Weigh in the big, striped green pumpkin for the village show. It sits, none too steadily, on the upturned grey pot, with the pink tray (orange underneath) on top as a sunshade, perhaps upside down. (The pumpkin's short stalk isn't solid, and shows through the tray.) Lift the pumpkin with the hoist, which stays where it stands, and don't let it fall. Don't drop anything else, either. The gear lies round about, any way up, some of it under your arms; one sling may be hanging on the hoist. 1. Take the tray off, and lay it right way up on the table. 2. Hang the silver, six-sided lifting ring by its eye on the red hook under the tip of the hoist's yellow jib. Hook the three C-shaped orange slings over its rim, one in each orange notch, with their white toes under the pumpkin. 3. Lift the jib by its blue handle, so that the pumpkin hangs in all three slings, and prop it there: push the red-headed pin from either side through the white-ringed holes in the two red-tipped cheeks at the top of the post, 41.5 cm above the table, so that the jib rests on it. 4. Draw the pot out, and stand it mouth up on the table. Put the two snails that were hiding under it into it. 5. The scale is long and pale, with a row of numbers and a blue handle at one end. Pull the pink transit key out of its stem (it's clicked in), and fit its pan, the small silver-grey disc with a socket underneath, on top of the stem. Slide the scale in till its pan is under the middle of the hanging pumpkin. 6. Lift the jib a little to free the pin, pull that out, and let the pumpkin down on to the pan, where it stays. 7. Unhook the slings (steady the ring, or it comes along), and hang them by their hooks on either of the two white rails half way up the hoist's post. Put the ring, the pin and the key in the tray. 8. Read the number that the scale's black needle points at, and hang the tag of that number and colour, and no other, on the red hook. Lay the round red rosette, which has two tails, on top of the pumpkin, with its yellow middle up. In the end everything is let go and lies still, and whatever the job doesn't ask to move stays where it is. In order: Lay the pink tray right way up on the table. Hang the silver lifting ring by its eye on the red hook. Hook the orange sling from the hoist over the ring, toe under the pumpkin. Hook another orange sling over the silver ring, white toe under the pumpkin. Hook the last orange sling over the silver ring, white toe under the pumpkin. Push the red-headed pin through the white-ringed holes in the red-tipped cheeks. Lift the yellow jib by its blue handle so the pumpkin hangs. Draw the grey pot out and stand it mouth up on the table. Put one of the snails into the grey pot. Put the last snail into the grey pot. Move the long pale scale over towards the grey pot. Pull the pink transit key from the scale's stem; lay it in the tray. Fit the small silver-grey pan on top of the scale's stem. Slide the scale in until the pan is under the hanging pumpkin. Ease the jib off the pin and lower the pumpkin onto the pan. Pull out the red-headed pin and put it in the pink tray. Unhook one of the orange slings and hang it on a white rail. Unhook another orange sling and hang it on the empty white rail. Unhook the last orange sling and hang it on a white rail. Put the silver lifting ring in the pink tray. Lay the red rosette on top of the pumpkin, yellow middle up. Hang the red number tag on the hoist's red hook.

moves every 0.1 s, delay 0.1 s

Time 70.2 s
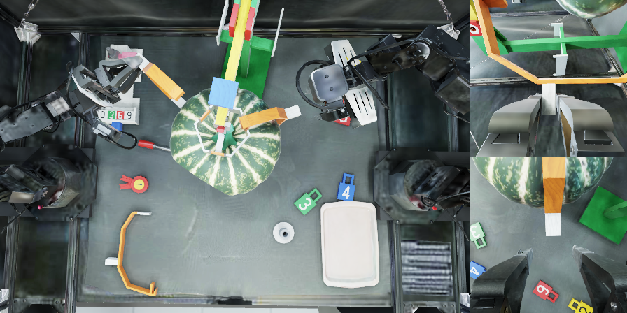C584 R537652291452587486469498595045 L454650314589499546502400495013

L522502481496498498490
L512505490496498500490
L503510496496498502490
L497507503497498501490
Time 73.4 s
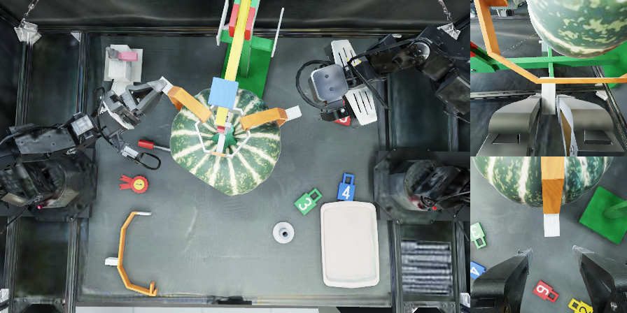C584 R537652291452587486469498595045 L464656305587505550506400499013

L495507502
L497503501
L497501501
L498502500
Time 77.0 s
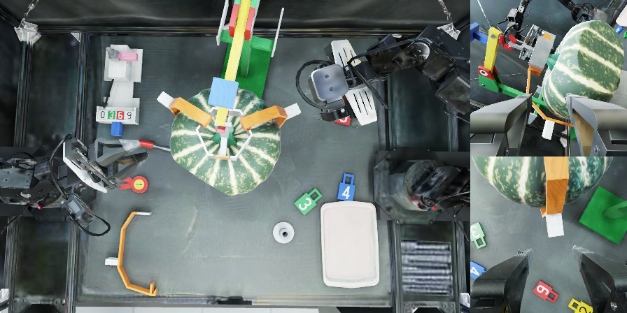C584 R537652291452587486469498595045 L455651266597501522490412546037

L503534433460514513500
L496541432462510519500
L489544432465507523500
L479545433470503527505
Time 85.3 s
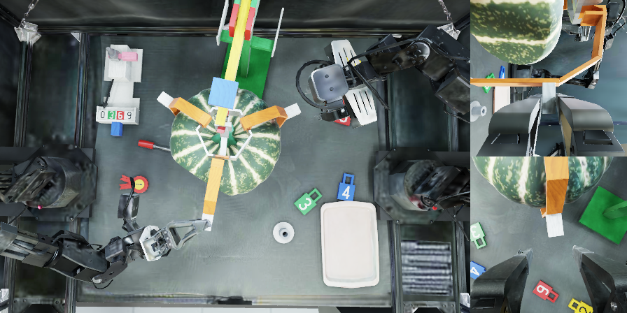C584 R537652291452587486469498595046 L487656234591503542496600501013

L499496501
L499495501
L499496501
L499496501
L499496501
L499496501
L499496501
L499496501
L499495501
L503490498499499497490
L507485495498498496490
L510484494497496496490
L511485494497496496490
L507489494499498497490
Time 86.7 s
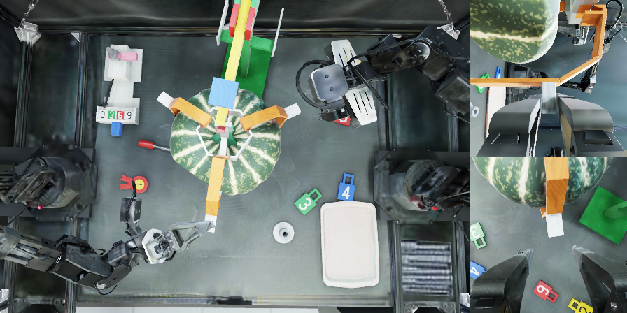C584 R537652291452587486469498595046 L489654233589502546498600498013

L506490495499498498490
L506490495499497498490
L506489494499497498490
L505490495
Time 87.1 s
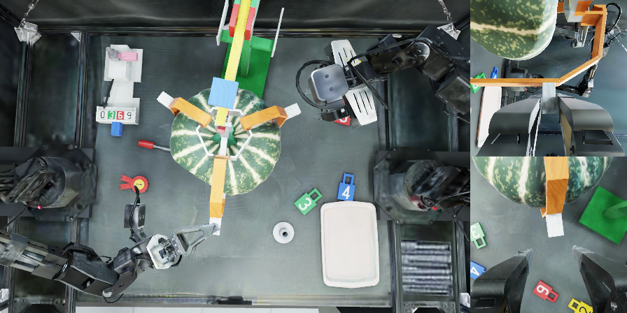C584 R537652291452587486469498595046 L491652232587502549500600495013

L502492497
L501495499
L500498500500500500490
L500499501
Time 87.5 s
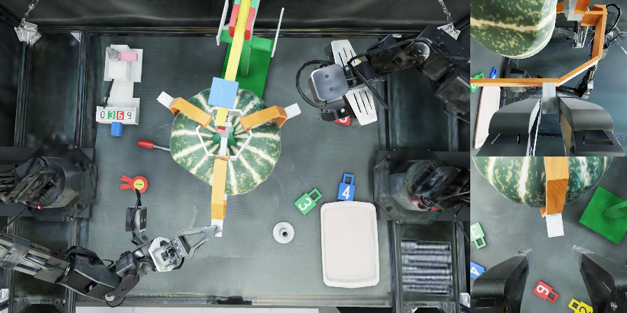C584 R537652291452587486469498595046 L492652231586502551501600495013

L500497500
L500495499
L500494499
L500495499
L500495499
L500495499
L500495499
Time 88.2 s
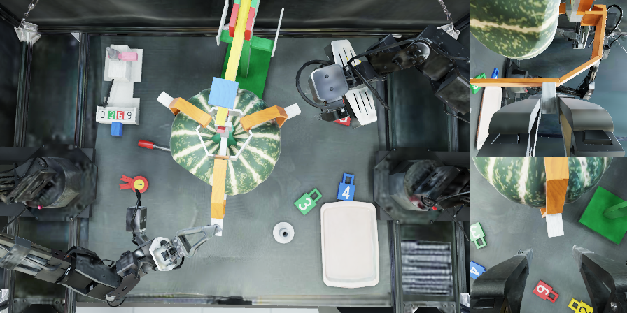C584 R537652291452587486469498595046 L492653232586503551500600495013

L500496500
L500496500
L500496500
L500496500
L500496499
L500496500
L500493504
L500492509
L499492511
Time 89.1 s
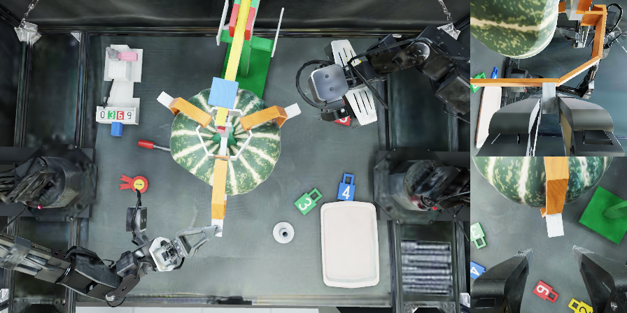C584 R537652291452587486469498595046 L492652231586503550500600494013

L500495515
L500497514
L500498513
L499498509
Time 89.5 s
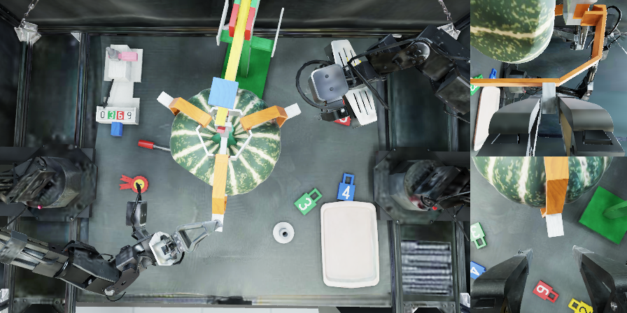C584 R537652291452587486469498595046 L492651234587503550500600494013

L499498507
L499502504
L500506503
L500507503
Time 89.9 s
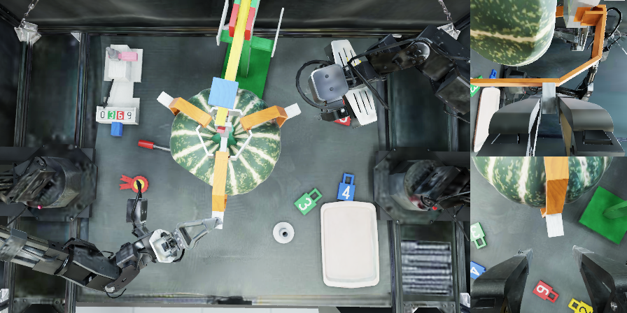C584 R537652291452587486469498595046 L492652235587503550501600494013

L499509502
L499510501
L499508501
L499508500
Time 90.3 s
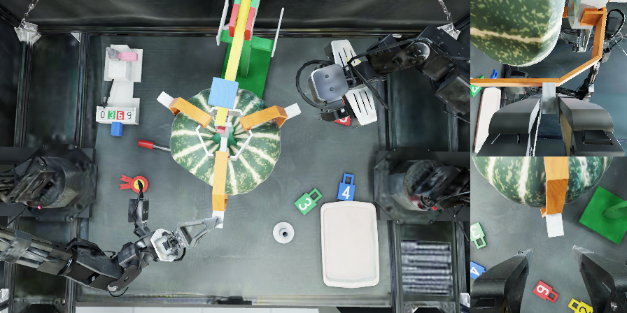C584 R537652291452587486469498595046 L492654235586502550501600493013

L499509500
L499507500
L499505500
L500503501
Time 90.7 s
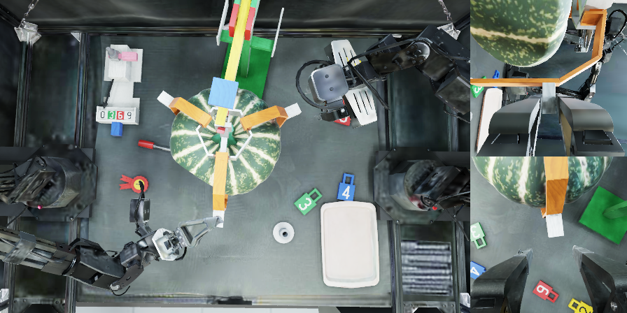C584 R537652291452587486469498595046 L493656235586502551501600494013

L500502501
L500502500
L500502500
L499502500
L499502501
L500502500
L499502501
L499502501
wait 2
L499502501
L499502501
hold
R501491492502504508500 L500502500500500500526
R503482484504507515500 L500501501500500500526
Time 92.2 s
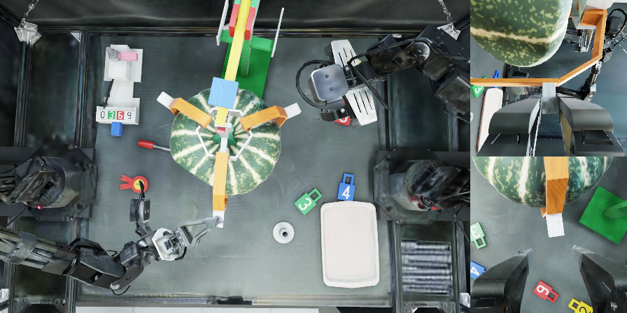C584 R537651291451586486470498595046 L492656235586502550501600494016

R499474480507511524500 L500501500501500501520
R494473480509513529500
R484470483512512534500 L488501494
R477468486514511535500 L476500488
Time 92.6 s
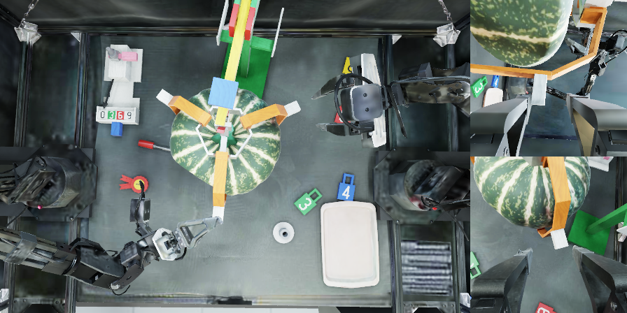C584 R536642285427568503485481597046 L492656235586502550501600494038

R473466487513509534500 L469498483
R471465486512507533500 L468496482
R471462486508509532500 L474502488496507502500
R471460486503512531500 L480510494492515505500
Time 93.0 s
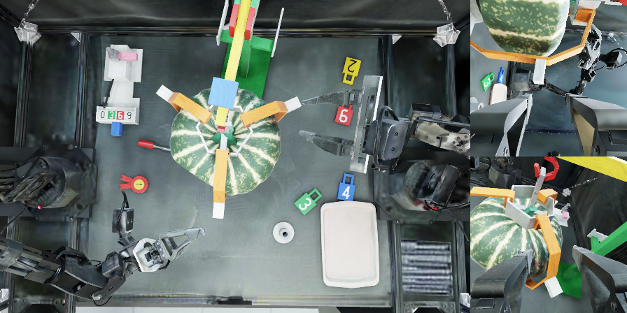C584 R526628279406529519507462592046 L483657229587503549500600494038

R472460489497515527500 L478524505486522511500
R472460493494515523500 L474537511483526515500
R467464499489520518500 L469550524479521520500
R461467502485523515500 L465559534477515524500
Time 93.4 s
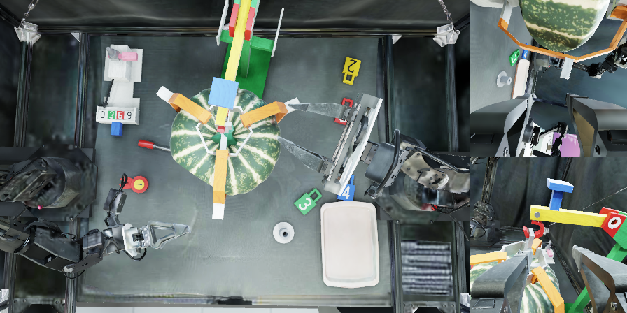C584 R517615275405501533531469590046 L475664229595518526486597481038

R462480507488517509500 L464559539474505525506
R467490513493511504500 L465557542472497527506
R480495512498506502500 L469544538473491525505
R491495508500503501500 L473535537474488524500
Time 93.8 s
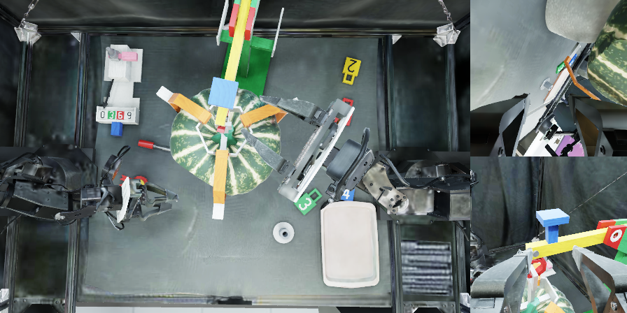C584 R504607277415496552552488584046 L462685243584554504456573448043

R496497504 L472525540472482524500
R498496502 L470520547470477525500
R499497503 L467509552472475524500
R498497502 L464502554474475522500
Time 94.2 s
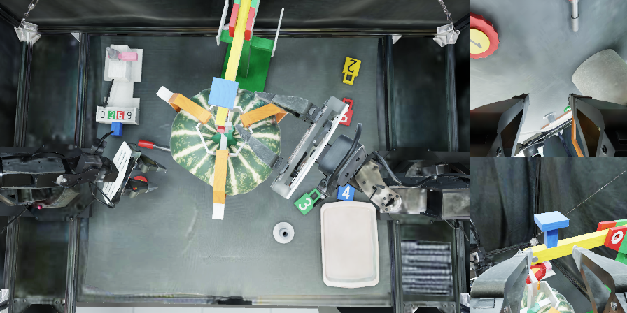C584 R502606278416496554554489584046 L453694256566575500453541422044

R499497503 L460499554478478518500
R499497502 L459498552480480514500
R499497502 L472508533485487508500
R499497502 L486518517490493504500
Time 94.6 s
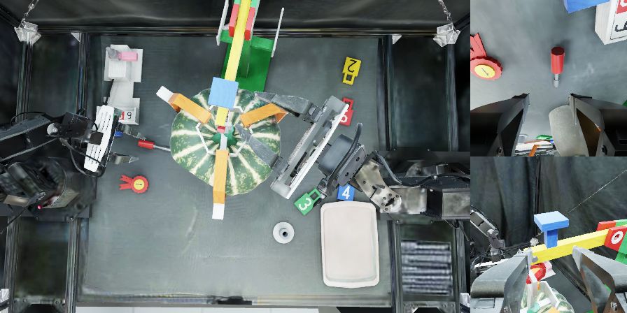C584 R502606278416496554554489584046 L437696276546588492475505403044

R499497502 L498514504494497501500
R499498502 L501507501496498500500
L500503500497498500500
hold
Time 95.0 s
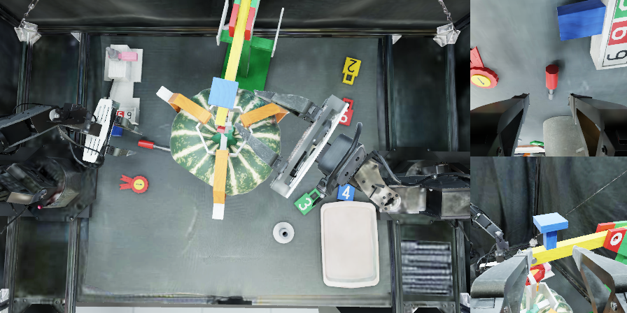C584 R502606279416495554554489583046 L435699279544589489477499403044

hold
hold
hold
hold
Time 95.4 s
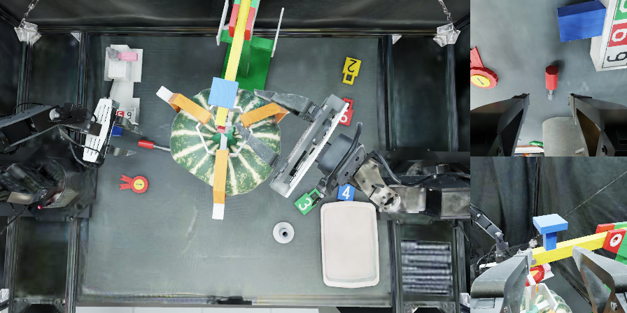C584 R502606279416495554554488583046 L435699279544589488478498402044

hold
hold
hold
L505509499500501499500
L509519500501502499500
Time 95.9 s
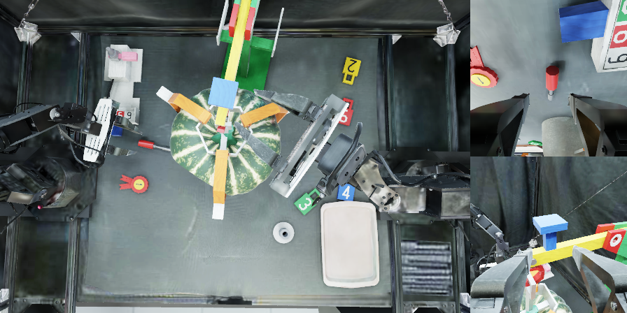C584 R502606279416495554554488583046 L435700279545589488479497402044

L510525499
L509527496
L506522496
L505517496
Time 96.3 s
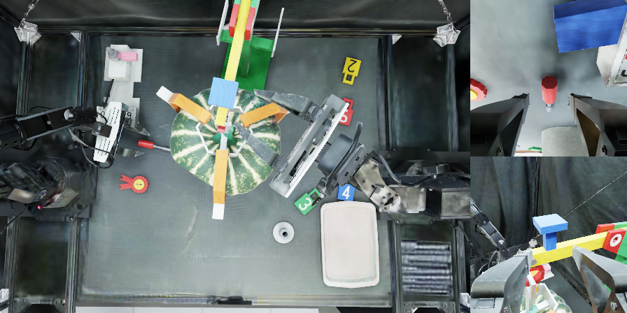C584 R502606279416495554554488583046 L438708279545588488477499403044

L503509497499500501463
L501504497499500501463
L500501497500501500477
L501500498500501500492
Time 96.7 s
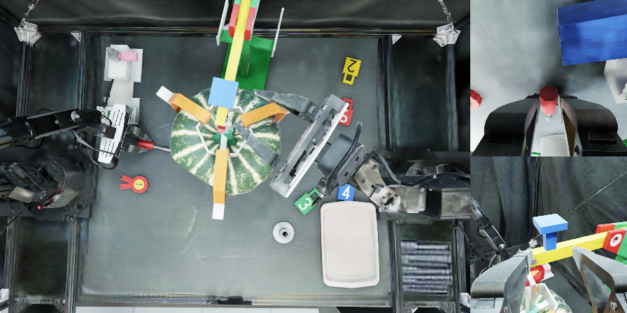C584 R502606279416495554554488583046 L439711279545589488478498403018

L500500498500501500492
L501499498500501500492
L502486500501501499490
L504473503502501499490
L505464504503502498490
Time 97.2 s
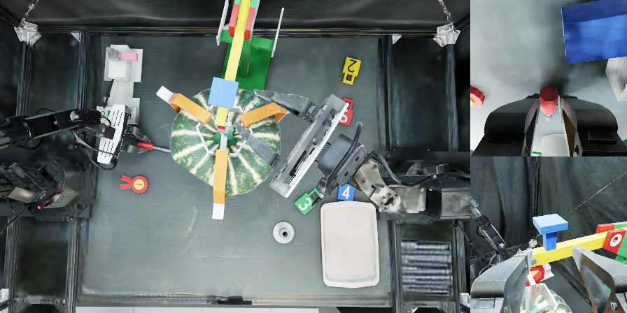C584 R502606279416495554554488583046 L439709278544589487478497403017

L504463504504502499490
L501477501503502500490
L499490500502503500490
L501496500
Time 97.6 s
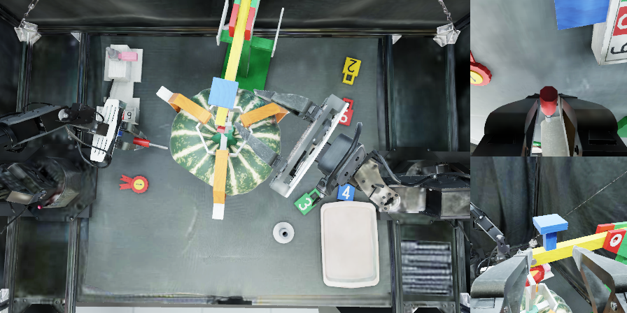C584 R502606279416495554554488583046 L439701279544589488478498403017

L502496500
L503496502
L503496502
L502497502
L503496502
L503496502
L503496503
L503496502
L503496503
L503496502
L503496503
L503496502
L503496503
L503496503
L503496503
R493503504 L501489520509498498490
R486504510499500499500 L499481539517495498490
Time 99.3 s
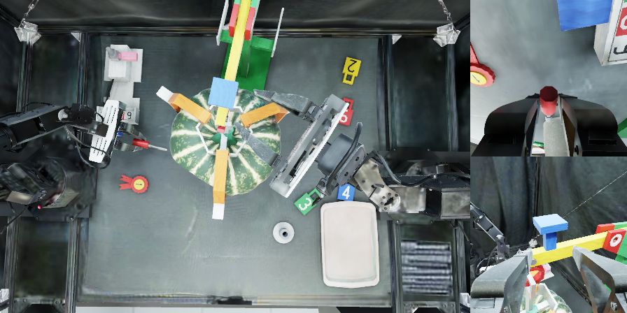C584 R502606279416495554554488583046 L438701279544589488476499403017

R482503513 L497469557524492499490
R483499513 L496461566526492501490
R484499511 L501450567526493502490
R484499511 L507441564526495503490
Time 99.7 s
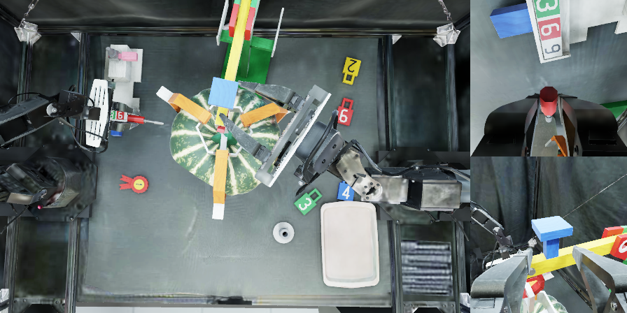C584 R496607283416497554554487583046 L437692296543589513485522404017

R490499507 L517432555526499501490
R495498502 L524426548526502500490
L532421536525506497490
L535417528525508495490
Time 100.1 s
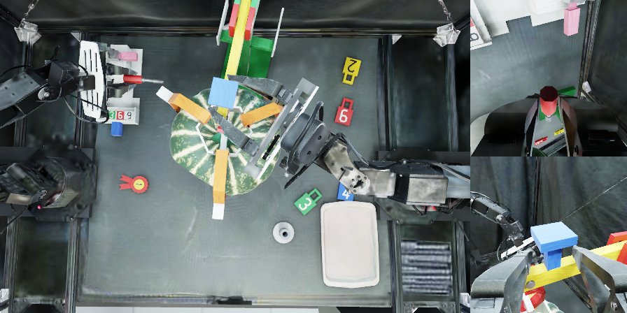C584 R493607285416496554554487583046 L442672315540583539487547413017

R501498500 L537415519526509493490
L538413513526510491490
L539410505527511490490
L538409501527511488490
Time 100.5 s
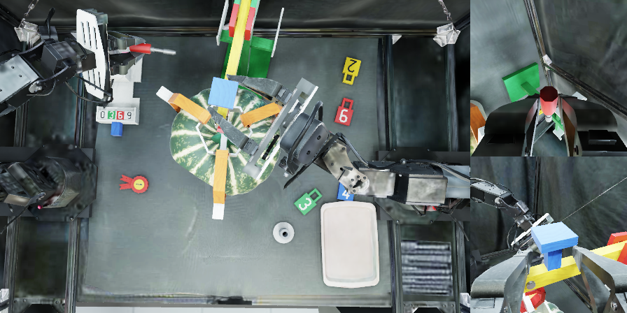C584 R492607285416496554554487583046 L454647322550567555483569430017

L538410496527512487490
L537412493526511486490
L535423490523509486490
L533433488520508487490
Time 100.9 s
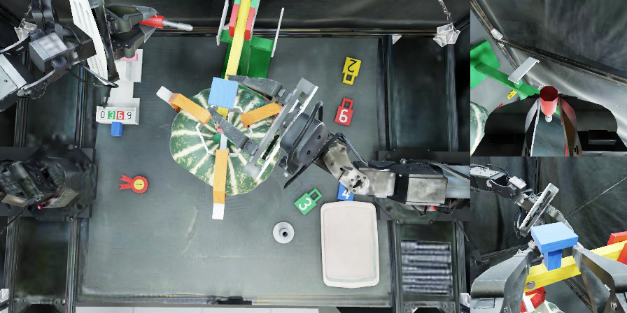C584 R492607285416497554554488583046 L467621322564543563486588454017

L530454489514506491490
L528469490509504495490
L518479492506503497490
L510483494504503498490
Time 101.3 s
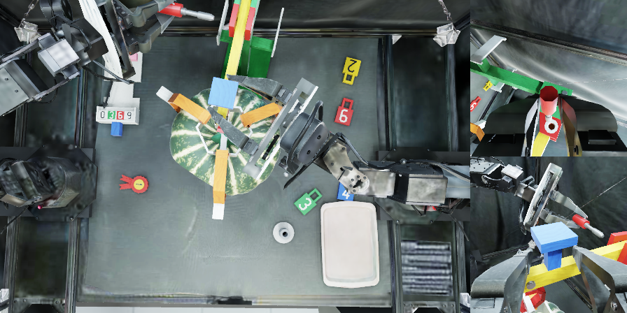C584 R492607285416497554554488583046 L476610320570530564492593465017

L503484497503502498490
L502485497503501498490
L501486498503501498490
L501485497504501497490
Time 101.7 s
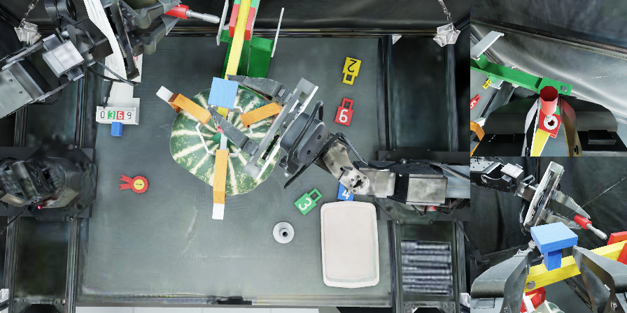C584 R493607285416497554554488583046 L478610319571530563491594466017

L501486497504501498490
L501486497503501498490
L502487496503502498490
L501487497503502498490
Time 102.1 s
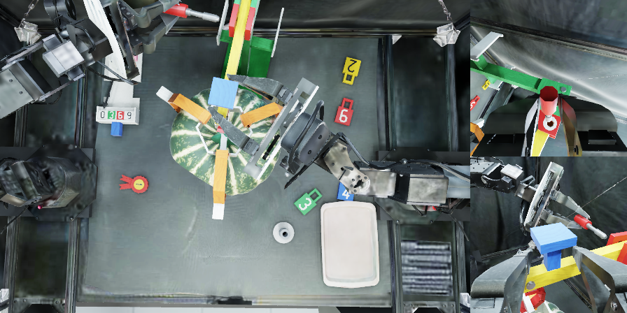C584 R493607285416496554554488583046 L478610319571529564492594466017

L502486496503501497490
L501486497503501498490
L501486497503501498490
L501487497503501498490
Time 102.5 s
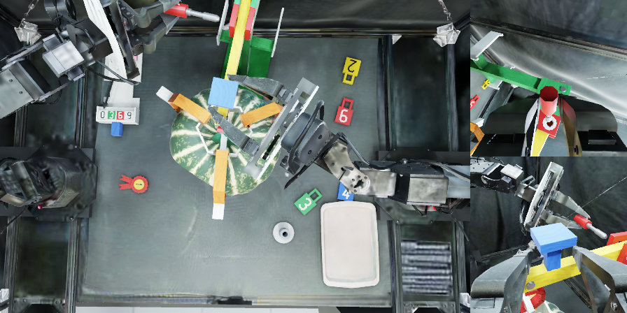C584 R493607285416496554554488583046 L478610319571529564492594466017

L502487496503502498490
L502487496503502498490
L502486496503502498490
L501487497504501498490
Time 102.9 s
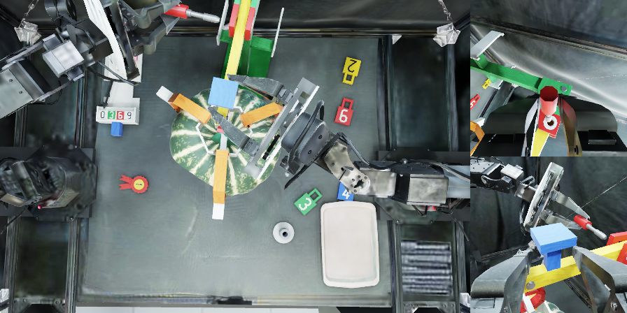C584 R493607285416496554554488583046 L478610319571530563492593465017

L501486497504501498490
L502486497503501498490
L501487497503501498490
L501487497503502498490
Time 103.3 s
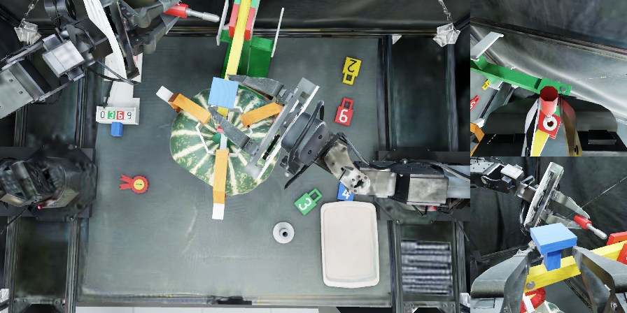C584 R493607285416496554554488583046 L478610319571530564492594466017

L501486496503502497490
L502487497503501498490
L501487497503501498490
R500500501500500500464 L501487497503501498490
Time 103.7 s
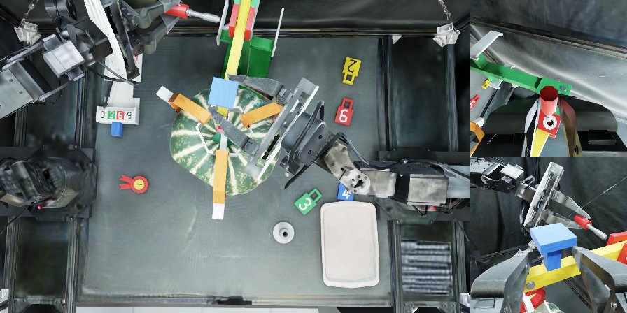C584 R493607285416496554554488583046 L478610319571529564492594466017

R500500500500500500464 L501486496503501498490
R499501500500500500477 L501486496503501498490
R500500502501501500493 L502487496503502498490
R500500502500501500493 L501486497503502497490
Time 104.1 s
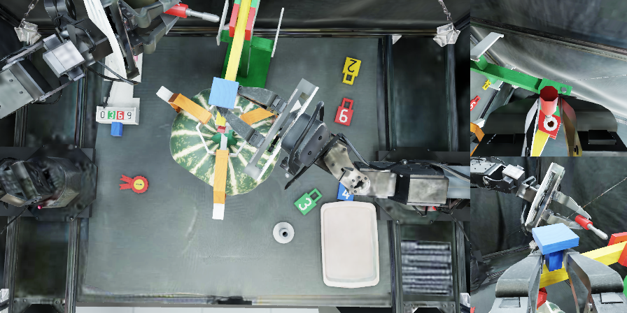C584 R493607284416496554554488584018 L478610319571530564491594466017

R500500502501501500493 L501486496503502497490
R501493503497501501490 L501486497504501498490
R502487504494501501490 L500488498503501498490
R502480504491500502490 L501488497503501498490
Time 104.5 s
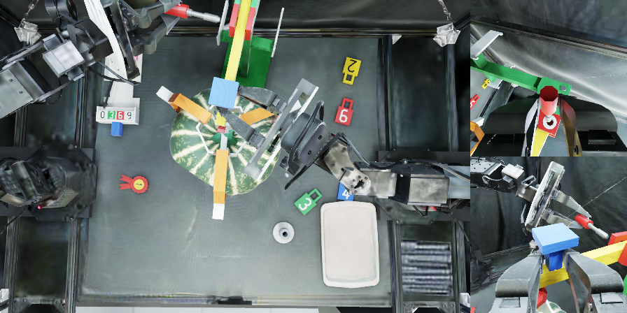C584 R492606284416498554554489584018 L478609319572529563492594466017

R503476506490500504490 L501487497503501498490
R504473505490500505490 L500487497503501498490
R504472504491500504490 L501488497503501498490
R504472505492500504490 L500487497503501498490
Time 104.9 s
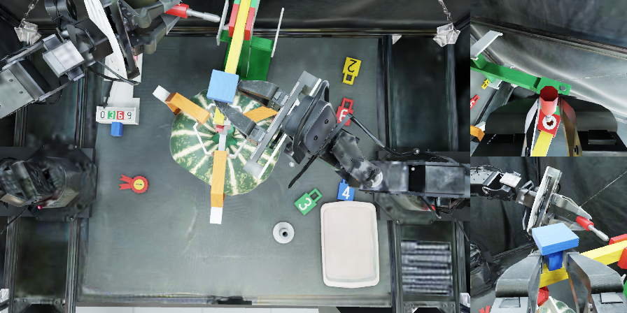C584 R492602285415503553553500585017 L478609319572529564492594466017

R505472506492501504490 L500487497503501498490
R506471507492501505490 L501487496503501498490
R507468508493501505490 L501487496503501498490
R506468509493501505490 L500488497503501498490
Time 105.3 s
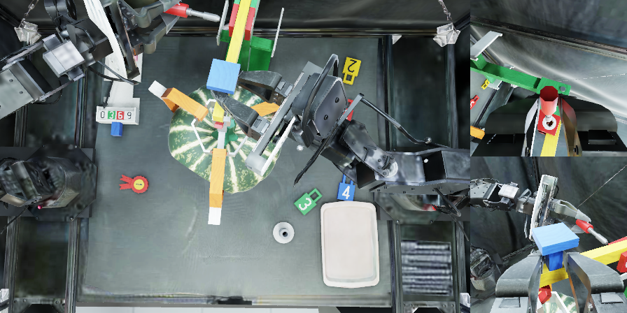C584 R493596285415507553553510584017 L478609319571529564492594466017

R507467509493501505490 L501488496503501498490
R508468509496501504490 L501487496503501498490
R508468508499501503490 L502488496502502498490
R506473506502500503490 L501487496503502498490
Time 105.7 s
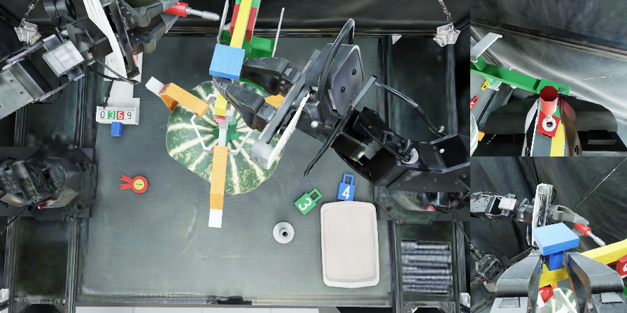C584 R494591287416511553554519582018 L478609320571529564492594466017

R505473505503500505490 L501487496503502498490
R504478503504500505490 L501487497503501498490
R503480502504500505490 L501488497503501498490
R503483502504500505490 L501488497503501498490
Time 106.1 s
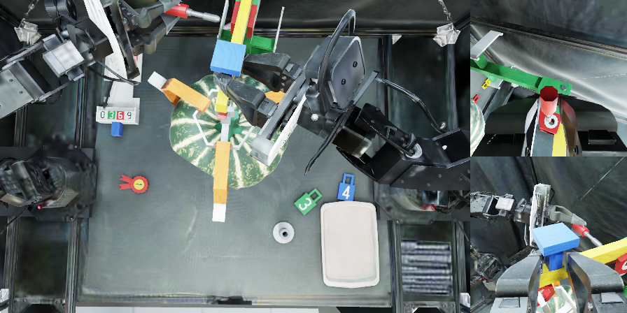C584 R494591288416513553555520581018 L478609319571529564492594466017

R502486500504499504490 L501487496503501498490
R502487500504499504490 L501487496503501498490
R502487500504499503490 L501487496503502498490
R502486500504499503490 L502488496503502498490
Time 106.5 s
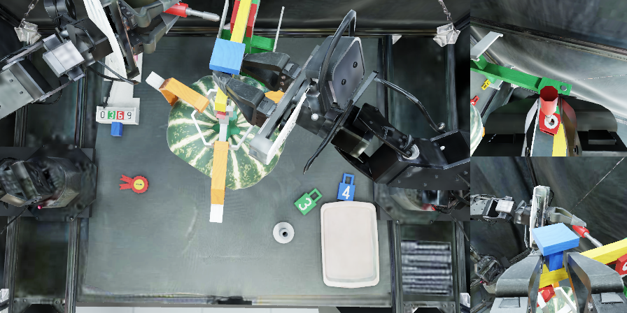C584 R494591288416511554555520581018 L478609319571529564492594466017

R502487500504499503490 L501487496503502498490
R503487500504499503490 L501487497503501498490
R503487500503499502490 L501487497503501498490
R503487500503499502490 L501487497503501498490
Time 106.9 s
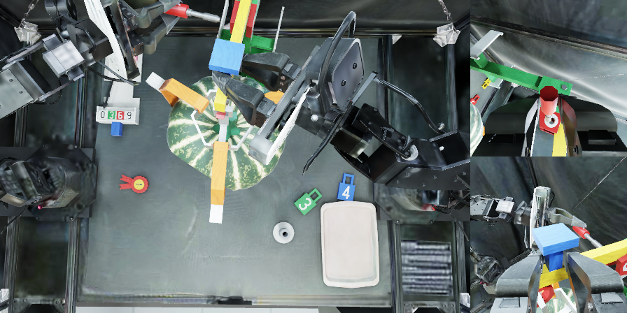C584 R494591288416510554554520581018 L478609319572529563492594466017

R503487501503499502490 L501487497503501498490
R503487501503500503490 L501486497503501498490
R503486501503500503490 L501486496503501498490
R504485502503500503490 L501487496503501498490
